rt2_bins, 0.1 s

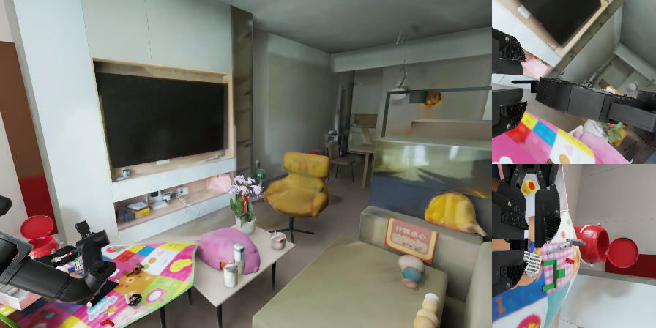R 405 110 237, 12 87 -48, 99 -14 0, 12. L 401 147 215, 99 -15 1, -10 -68 -72, 17. Camera -243 -1218 1021, 89 39 -24, 41 -91 0

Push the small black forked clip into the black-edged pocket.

0 128 128 128 128 128 128 255 127 128 128 128 128 128 200
